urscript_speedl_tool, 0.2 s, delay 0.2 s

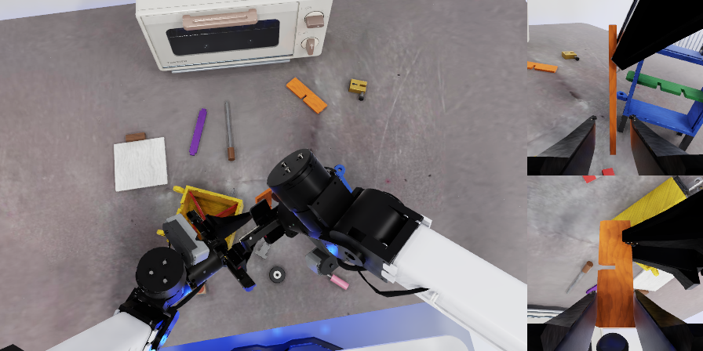R 4 600 175, -44 83 35, -78 -15 -61, 29. L -16 655 155, 77 16 61, 63 -21 -75, 27. Camera 764, 0 94 34, 100 0 0

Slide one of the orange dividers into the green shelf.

speedl(in_tool([0.000, 0.000, 0.000, 0.00, 0.00, 0.00]), a=5) # right
rq_move(207) # right
speedl(in_tool([0.000, 0.003, 0.001, 0.00, -0.02, -0.02]), a=5) # left
rq_move(255) # left
